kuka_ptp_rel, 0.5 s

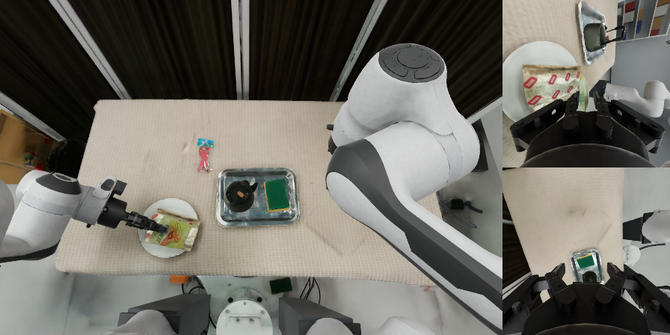R joints -125 35 137 -141 -25 112 80, 404 -200 305, 0 -1 -100, -99 11 0, 85. L joints 16 11 11 -150 -44 106 32, 283 232 97, -21 -84 -50, -12 -49 86, 30. Camera 172 -27 876, 37 1 -93, 4 -100 0

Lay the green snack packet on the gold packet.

R: GRIP(85.0)
L: PTP_REL {A1 0.19, A2 0.46, A3 -0.07, A4 0.32, A5 0.06, A6 0.01, A7 0.15}
L: GRIP(30.1)
